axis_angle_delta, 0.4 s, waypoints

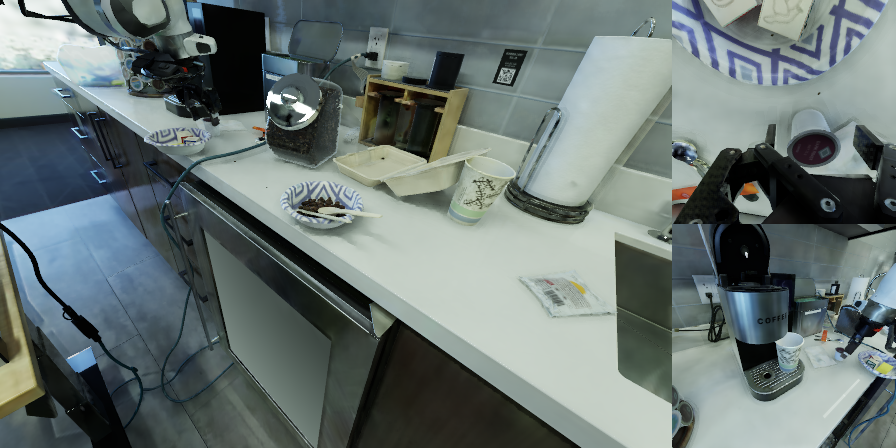R 573 148 44, 23 6 -97, -26 97 -1, 74. Camera 207 -673 282, 64 52 -56, 67 -73 10

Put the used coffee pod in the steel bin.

position: 1.3 0.4 -0.8; rotation: 0.54 -0.68 -0.49 0.7; gripper: 7.4
